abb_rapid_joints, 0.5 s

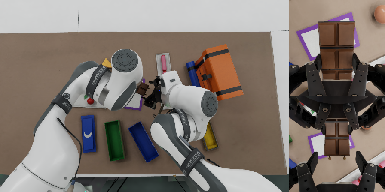R joints 25 10 6 -119 37 155 -62, 566 -17 153, 25 52 -82, 90 -44 0, 75. L joints -33 28 -4 -84 2 113 -98, 594 41 131, 0 -1 -100, 90 -44 0, 58. Camera 450 -11 870, 12 1 -99, -1 -100 -1
T_ROB_R: MoveAbsJ [24.6,10.2,6.0,-118.6,37.2,154.6,-62.3], vmax, fine, tool0;
T_ROB_R: g_MoveTo 75.5;
T_ROB_L: MoveAbsJ [-32.6,28.1,-4.3,-84.4,1.9,113.0,-97.7], vmax, fine, tool0;
T_ROB_L: g_MoveTo 57.9;

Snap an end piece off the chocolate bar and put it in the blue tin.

T_ROB_R: MoveAbsJ [24.6,9.9,5.9,-118.8,37.3,154.4,-62.3], vmax, fine, tool0;
T_ROB_R: g_MoveTo 76.2;
T_ROB_L: g_MoveTo 17.9;
